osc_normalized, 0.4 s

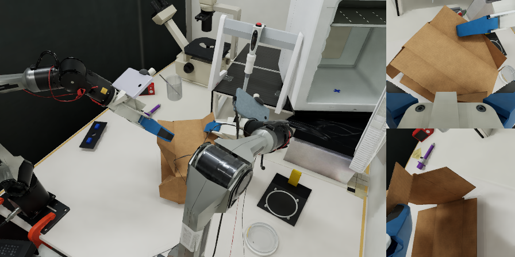R 411 -131 167, 35 78 -52, 44 -63 -64, 2. L 292 -30 221, 49 -51 -70, -42 -85 32, 0. Camera -208 -416 820, 63 35 -69, 48 -88 -1

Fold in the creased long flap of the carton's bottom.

[0.000, 0.000, 0.000, 0.000, 0.000, 0.000, 1.00, 0.238, 0.060, -0.079, 0.003, 0.049, 0.064, 1.00]
